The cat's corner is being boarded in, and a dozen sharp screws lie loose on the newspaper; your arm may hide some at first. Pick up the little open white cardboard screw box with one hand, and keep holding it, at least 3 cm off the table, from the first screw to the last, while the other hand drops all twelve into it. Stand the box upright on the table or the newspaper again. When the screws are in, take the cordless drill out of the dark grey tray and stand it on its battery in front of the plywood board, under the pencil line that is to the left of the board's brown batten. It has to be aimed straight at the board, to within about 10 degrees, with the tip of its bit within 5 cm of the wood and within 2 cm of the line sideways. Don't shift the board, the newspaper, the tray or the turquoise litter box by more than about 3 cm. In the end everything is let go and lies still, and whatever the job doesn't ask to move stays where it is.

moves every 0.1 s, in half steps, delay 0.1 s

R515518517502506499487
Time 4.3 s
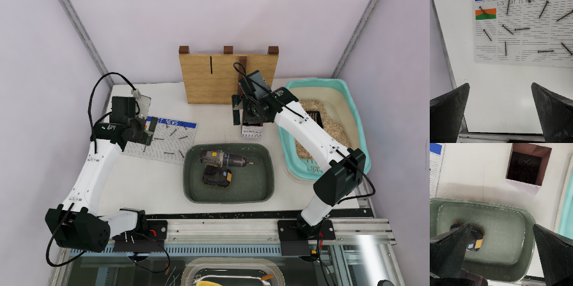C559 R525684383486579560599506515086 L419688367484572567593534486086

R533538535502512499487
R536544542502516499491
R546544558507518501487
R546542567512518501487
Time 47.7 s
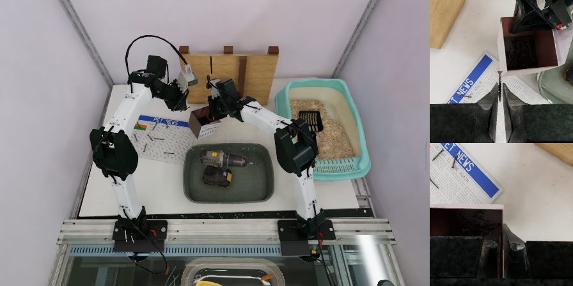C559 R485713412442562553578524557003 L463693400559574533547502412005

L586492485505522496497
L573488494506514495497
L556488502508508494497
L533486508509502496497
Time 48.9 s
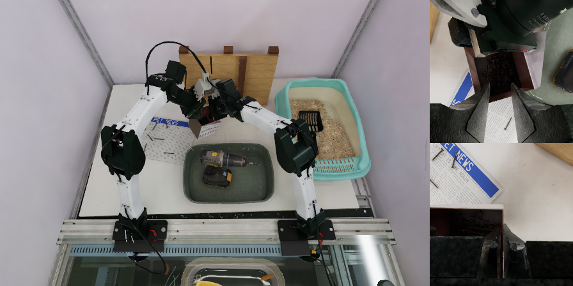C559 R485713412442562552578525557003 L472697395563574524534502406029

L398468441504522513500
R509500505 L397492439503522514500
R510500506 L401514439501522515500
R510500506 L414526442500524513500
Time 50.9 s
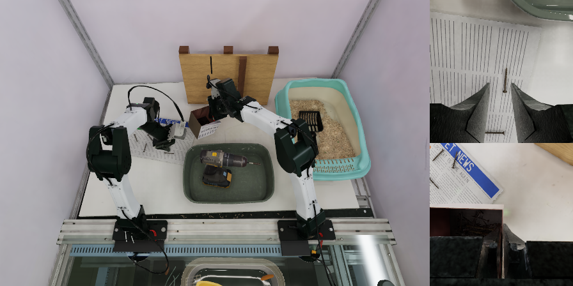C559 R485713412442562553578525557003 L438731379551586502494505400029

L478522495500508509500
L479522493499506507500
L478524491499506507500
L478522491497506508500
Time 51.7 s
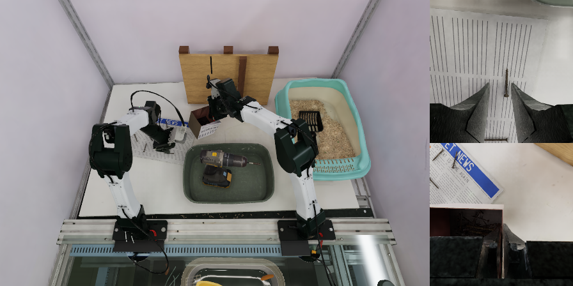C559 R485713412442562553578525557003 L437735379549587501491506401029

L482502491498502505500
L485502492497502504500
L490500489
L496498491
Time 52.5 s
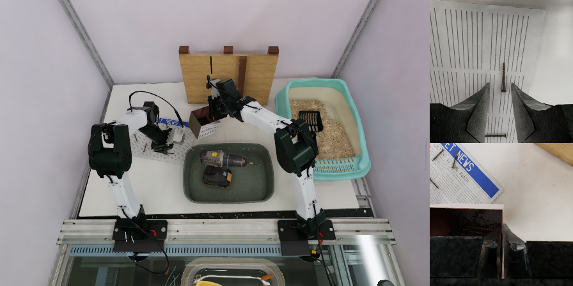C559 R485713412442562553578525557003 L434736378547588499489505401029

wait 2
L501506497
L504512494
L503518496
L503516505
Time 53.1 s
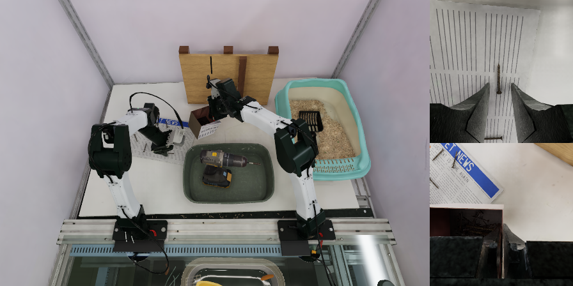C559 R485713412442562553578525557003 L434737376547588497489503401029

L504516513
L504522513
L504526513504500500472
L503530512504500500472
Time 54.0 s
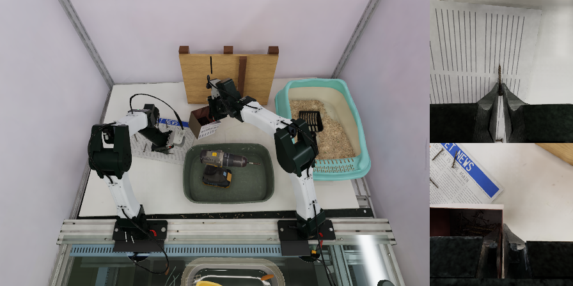C559 R486713412442562553578525557003 L434737376547588499490504401005

L542358526490468469497
L553338532490464465497
L559332520487464464497
L562336514483464464497
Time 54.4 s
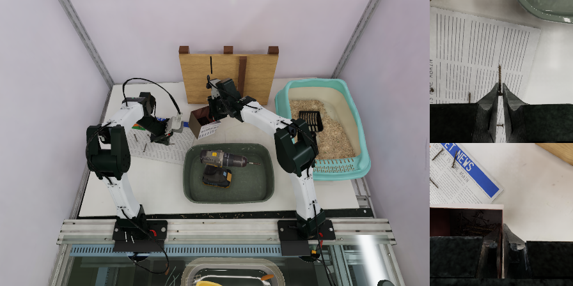C559 R486713412442562553578525557003 L438722381555583503502502400005

L568340512480464463497
L582350518479464461497
L596362524479464461497
L610404529480470463497
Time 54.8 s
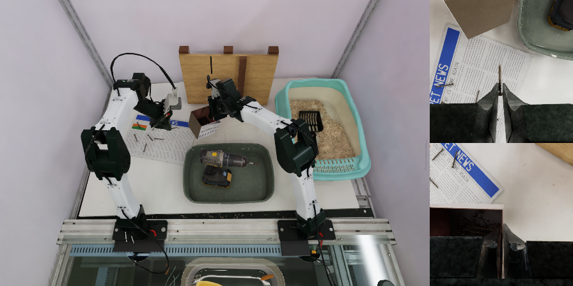C559 R486713412442562553578525557003 L447698386566574511521496402005

L614442534479472466497
L608472539478474468497
L606482553485474469497
L607480564491474469497
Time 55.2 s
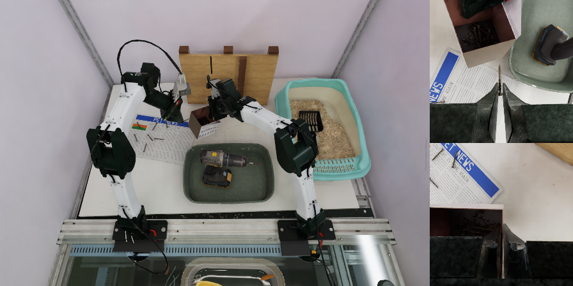C559 R486713412442562553578525557003 L459693387571570510530483406005

L609478569498476468497
L597480562500482473497
L582486554503490479497
L558488541504494485497
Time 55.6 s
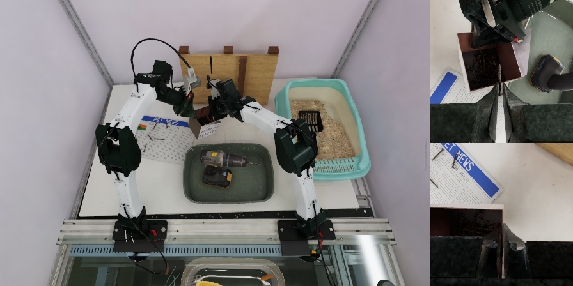C559 R486713412442562553578525557003 L472694392575565515539476411005

L543482533506498486497
R493496499 L535480530512500488525
R492494502 L532480529514502487525
R491494500 L501478535510486493521
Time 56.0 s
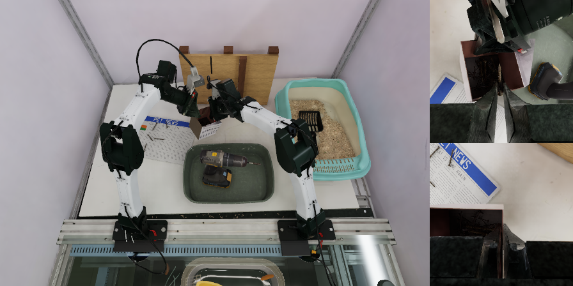C559 R486714412443563553579524556003 L474695394576564516541473413017

R494494501 L472476543506470499500
R494494501 L444476549504456505500
R495494503 L422470554507446510500
R495494503 L407472561510438515500
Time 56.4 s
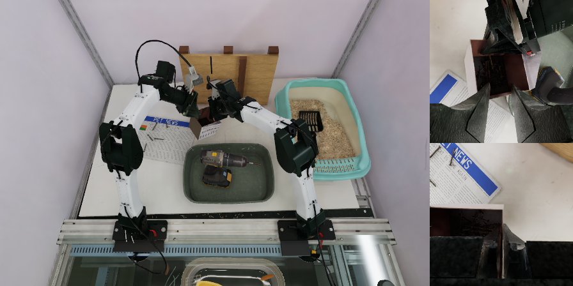C559 R486714412443563552579524557003 L472696396573565521549471418028

R501494506 L399488562509434518500
R505496506 L395518569509432522500
R510502506 L384542576509426527500
R512500507 L380562578506422530500
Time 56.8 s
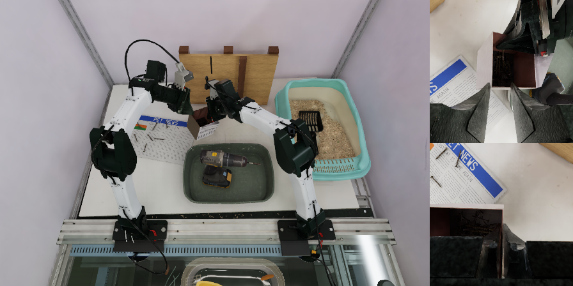C559 R484713412441562552577525558003 L460698400559571538572475436028

R509500505 L411552568509430522500
R504500500 L438536564516436519500
L445530565519438517500
R498502496 L446528566521436516500
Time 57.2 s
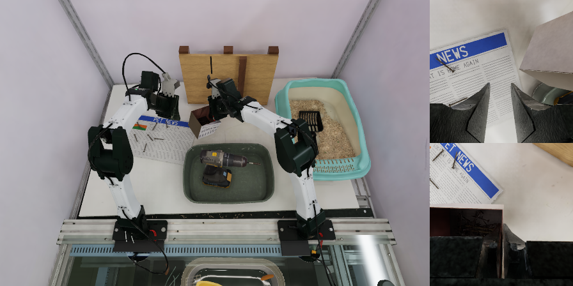C559 R486713413442562553578525557003 L449711402537581546589482459028

R498500496 L445526569521434516500
L445530569521434516500
L446536566519434517500
L464526558519452511500
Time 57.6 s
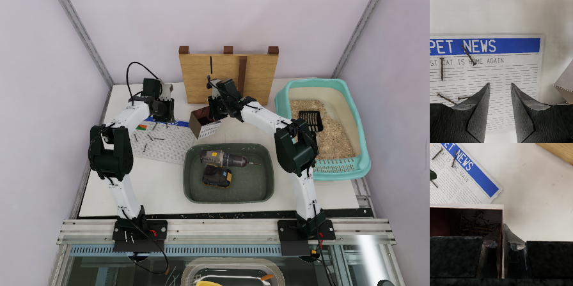C559 R486713412442562552578525557003 L442720406514583554599493485028

L467534551514454511500
R496498500 L473530549514458511500
R497498499 L473530549516458510500
R498498501 L483520544515468508500
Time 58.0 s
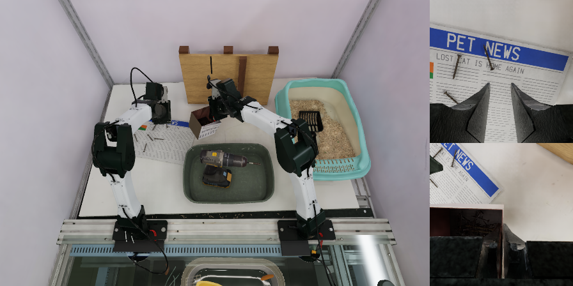C559 R486713412442563552578525557003 L437727409498584555600500505028

L490516538516472506500
L496512538516474506500
L498512537516476506500
L501516533513478505500
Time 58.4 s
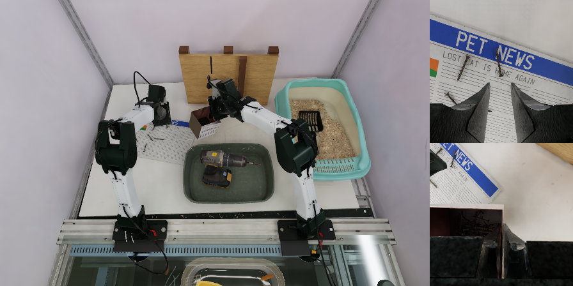C559 R486713412442563553579525557003 L434732410487583554598504517028

L501514533513480505500
L501510533515480504500
L501508533515480504500
L501506533515482504500
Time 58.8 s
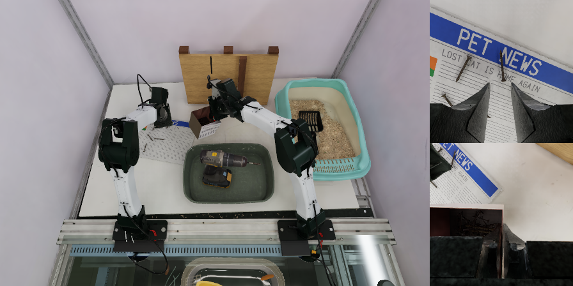C559 R486713412442563553579525557003 L434735411482584552597507523028

L502502532515486504500
L504496531514488502500
L507492532516490501500
L507488532516492501500
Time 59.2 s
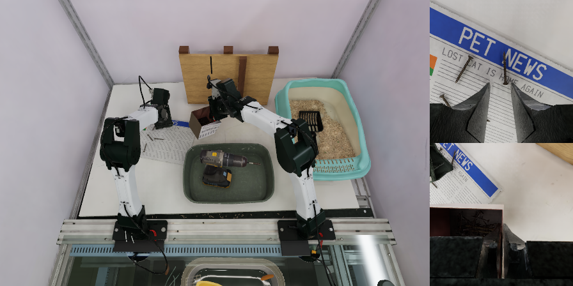C559 R486713412442563553579525557003 L433737411479584551596508526028

L507488532516494501500
L509488531516494501500
L508490530513496500500
L504492522511496499500
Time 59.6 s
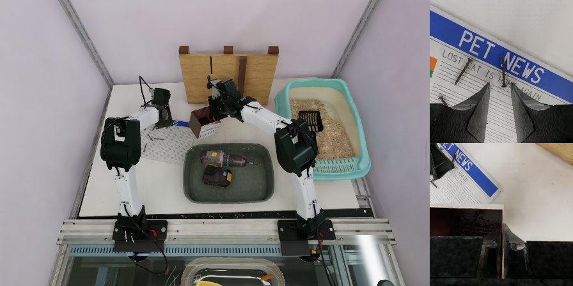C559 R486713412442563553579525557003 L434737413478581554596507529028

L502492517506498499500
L499490512
L499492507
L500492504
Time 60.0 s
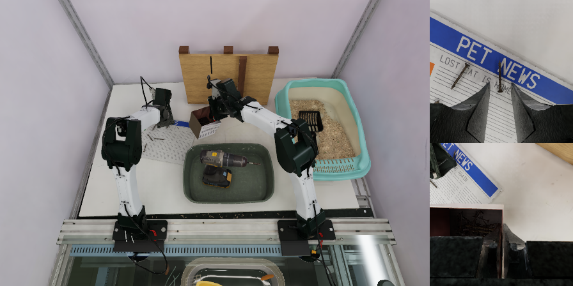C559 R486713412442563553579525557003 L435737414477580555595507530028

L500494504
L499496503
hold
hold
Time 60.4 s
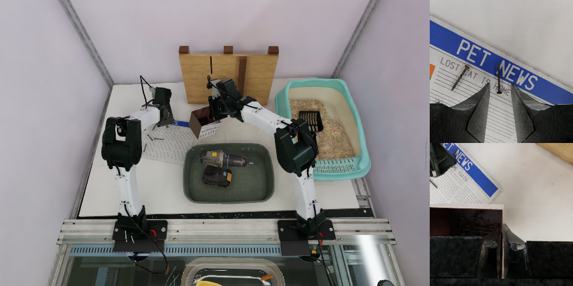C559 R486713412442563553579525557003 L435736415477580556595506530028

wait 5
L497508499
L494516501
L496522500
L498524501
L498524501
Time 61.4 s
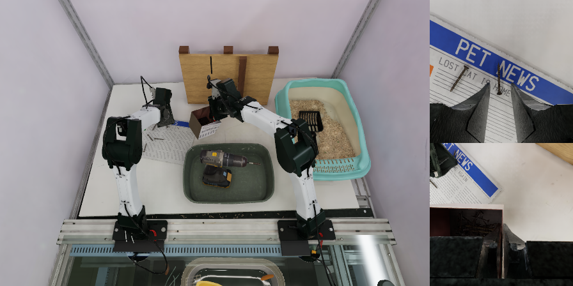C559 R486713412442563553579525557003 L435737415477580555595507530028

L498524501
L497526499502502499472
L497530495500502500472
L496530491498502501483
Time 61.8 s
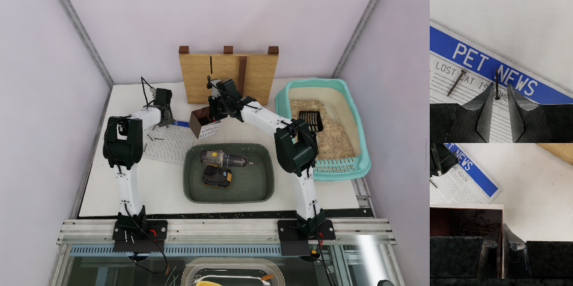C559 R486713412442563553579525557003 L435738417478579558595505530005

L496526487
L497498484496518500500
L500468482496534500500
L500464482496534500497
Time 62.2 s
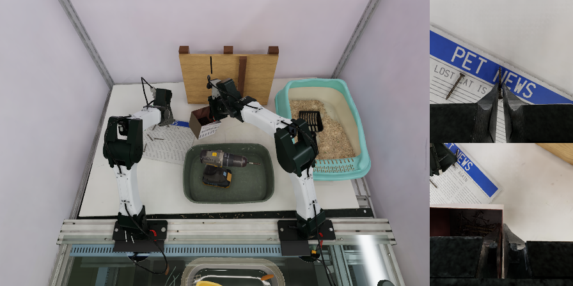C559 R486713412442562553579525557003 L435738417479578559596505528005

L511438477498542501497
L524414477504550498497
L526420481504544498497
L531412481505548497497
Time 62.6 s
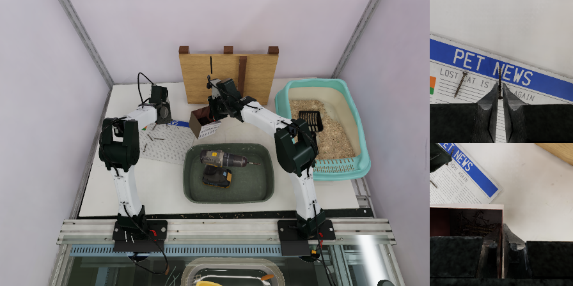C559 R486713413442562553579525557003 L436732415490579560599505511005

L532412480504550498497
L529426482503544496497
L532410484505546497497
L534400483507550497497
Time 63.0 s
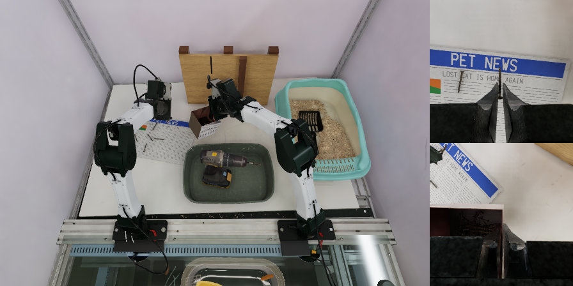C559 R486713413442562553579525557003 L438723413502579561600504491005

L528412484505544497497
L533406482506548495497
L535404476506552495497
L531420476505544496497
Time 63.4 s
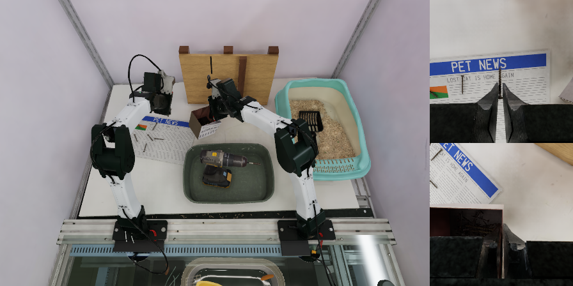C559 R486713413442562553579525557003 L442712413516578561595504470005

L540414472506548495497
L548410466506552495497
L544422467505544496497
L558424463506548495497
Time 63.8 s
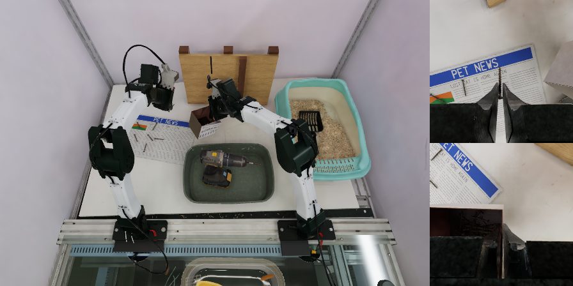C559 R486713413442562553579525557003 L445703412526577558589503455005

L569432455504554494497
L565444455502548495497
L582450454504552494497
L588470448502554495497
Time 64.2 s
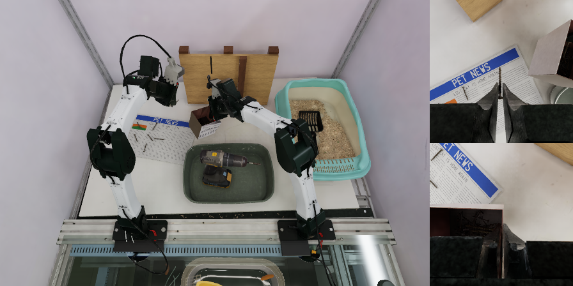C559 R486713413442562553579525557003 L450694410538575555579504439005

L575484453499546494497
L584490453501550493497
L589498455501554493497
L575502462501546493497
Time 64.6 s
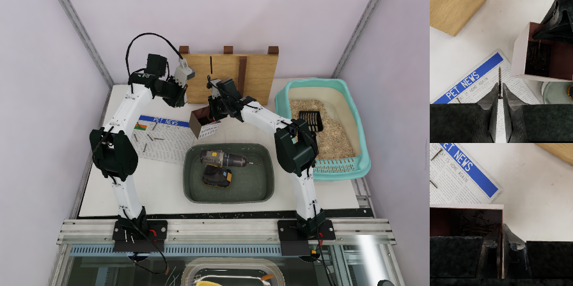C559 R486713413442562553579525557003 L459691405548574547566505425005

L586504458501550493497
L589508455499554494497
L576504461499546494497
L567506463499534494497
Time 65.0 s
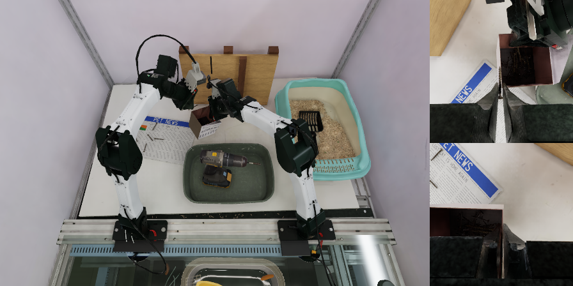C559 R486713413442562553579525557003 L469692402557573537550506413005

L553510463497522493497
L539508470497514493497
L532510475497510493497
L523508480497508493525
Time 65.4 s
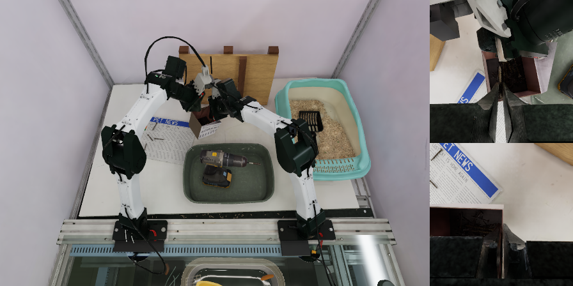C559 R486713413442562553579525557003 L475693400560573533542506409005

L518506482498508492525
L487500482497512495521
L457496481498518496500
L430488479496522497500
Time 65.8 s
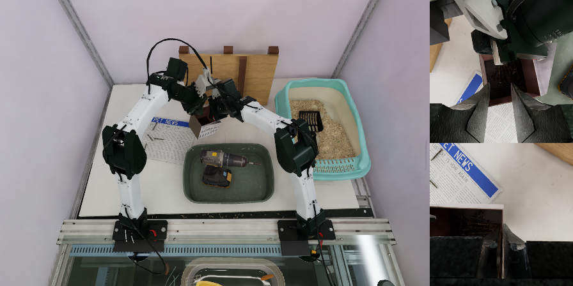C559 R486713413442562553579525557003 L474695399561573531539506408029

L436486478496520497500
R494500501 L435480476498522496500
R487500500 L440480472497526495500
R482500500 L433482468496530495500
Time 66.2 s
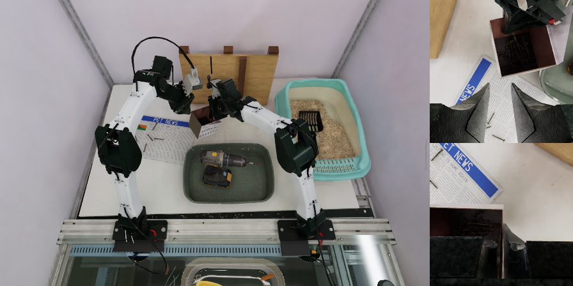C559 R486713413442562553579525557003 L462694400560575529537507407029

R486508498 L448486472495524494500
R482518495 L442508472493524495500
R481528494494500496498 L444524467491526495500
R480530496493500495498 L436530469491528495500
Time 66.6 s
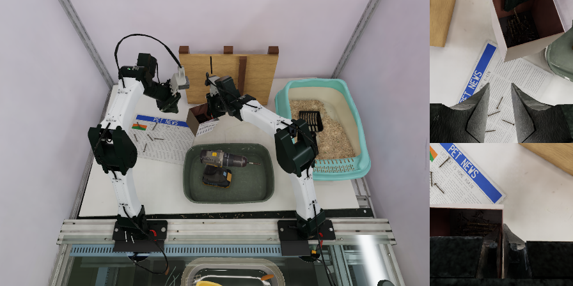C559 R483708414440559555578524558003 L449693400560576524528508404029

R487538495491502495498 L454520474492524493500
R486548494489502492498 L457530476494524492500
R488564493487502491498 L467542474494526492500
R484564494487502491498 L463556474494526492500
